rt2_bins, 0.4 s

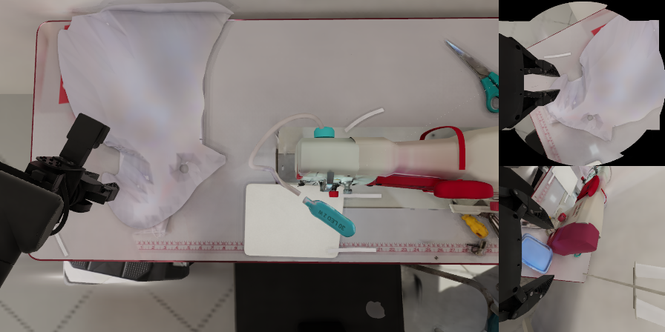R 262 -441 204, 74 32 -59, 38 -92 -2, 108. L 320 512 77, 8 2 -100, -44 -90 -5, 35. Camera 301 194 850, 7 3 -100, 1 -100 -3

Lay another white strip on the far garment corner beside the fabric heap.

0 128 128 128 128 128 128 0 133 143 126 126 130 133 171
